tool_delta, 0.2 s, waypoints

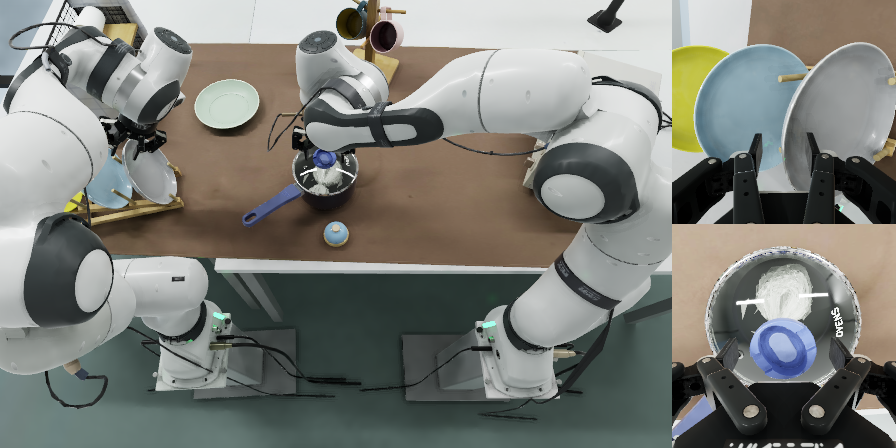R -39 806 578, 0 100 0, 99 0 -11, 88. L -511 742 555, -62 77 -16, 75 64 18, 43. Camera 930, -1 90 44, 100 1 0

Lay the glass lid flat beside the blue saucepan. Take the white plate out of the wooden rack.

R499501502500500500496 L498502505499502500496
